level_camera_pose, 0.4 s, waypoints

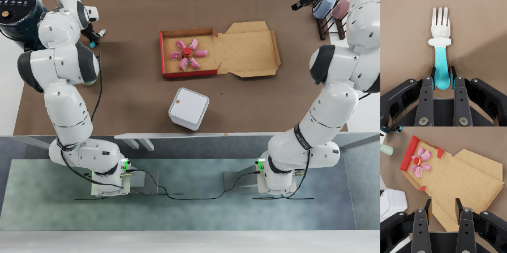R 458 864 785, -71 70 -7, 57 63 52, 39. L -514 1115 791, 0 100 0, 86 0 -50, 27. Camera 1131, 0 96 27, 100 0 0
R614716446429570493557563552039 L371779448500600500586500450027

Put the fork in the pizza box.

L375758447500600499587500451000
